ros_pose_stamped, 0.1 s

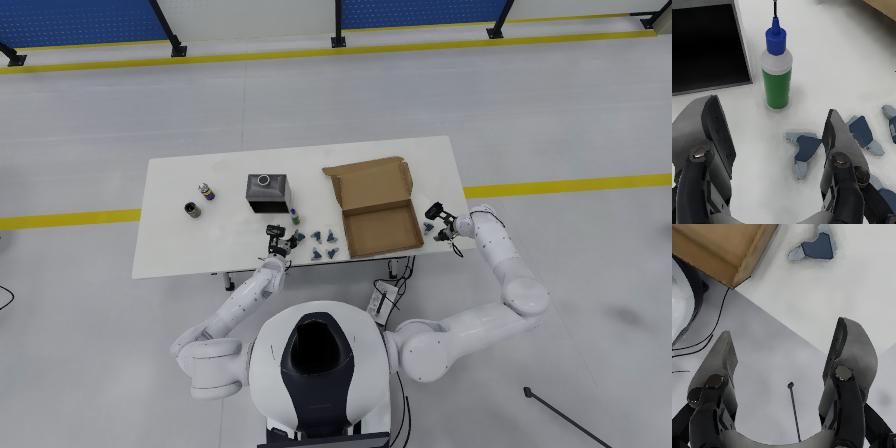R 417 -492 137, 21 18 -96, 63 -78 0, 71. L 492 116 112, 91 -27 -32, -28 -96 2, 69. Camera 2 -45 1335, 38 -3 -93, -8 -100 -1
right_pose: {position: {x: 0.4165, y: -0.4924, z: 0.1366}, orientation: {x: -0.934, y: -0.330, z: -0.130, w: 0.048}}
right_gripper: {position: 0.0707}
left_pose: {position: {x: 0.4923, y: 0.1162, z: 0.1118}, orientation: {x: 0.805, y: -0.109, z: 0.576, w: 0.090}}
left_gripper: {position: 0.0695}

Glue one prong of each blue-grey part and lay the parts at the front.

finished: true
